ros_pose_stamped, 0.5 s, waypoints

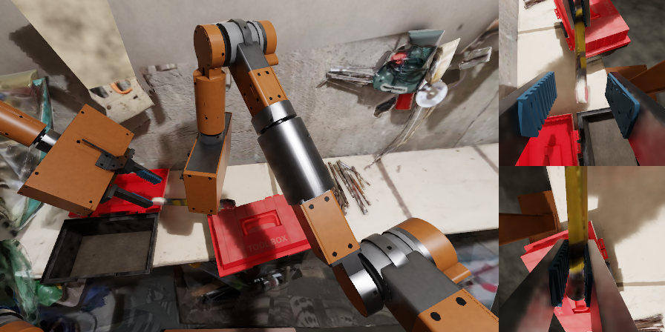R 471 -15 148, -16 9 -98, 98 -9 -17, 12. L 480 104 179, -6 -64 -77, -100 9 0, 44. Camera 253 -85 566, 59 -1 -81, -1 -100 0
right_pose: {position: {x: 0.4710, y: -0.0153, z: 0.1481}, orientation: {x: -0.737, y: -0.669, z: 0.028, w: 0.089}}
right_gripper: {position: 0.0119}
left_pose: {position: {x: 0.4796, y: 0.1045, z: 0.1793}, orientation: {x: 0.634, y: -0.695, z: 0.228, w: 0.251}}
left_gripper: {position: 0.0438}

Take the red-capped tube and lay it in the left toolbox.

right_pose: {position: {x: 0.4710, y: -0.0155, z: 0.1482}, orientation: {x: -0.737, y: -0.669, z: 0.029, w: 0.089}}
right_gripper: {position: 0.0002}
left_pose: {position: {x: 0.4800, y: 0.0844, z: 0.1523}, orientation: {x: 0.656, y: -0.707, z: 0.183, w: 0.192}}
left_gripper: {position: 0.0322}
